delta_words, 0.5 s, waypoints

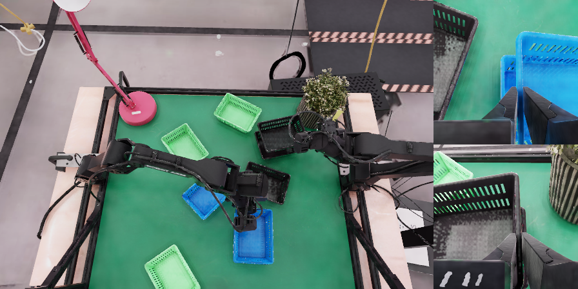R 306 877 402, -32 68 66, 95 23 23, 5. L 113 877 149, 49 84 -23, -5 -23 -97, 5. Camera 1004, 0 92 38, 100 0 0

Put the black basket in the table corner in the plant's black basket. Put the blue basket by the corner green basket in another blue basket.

R down 14 near 1 tipleft 1 close 5 L right 1 down 16 tipaway 0 close 5
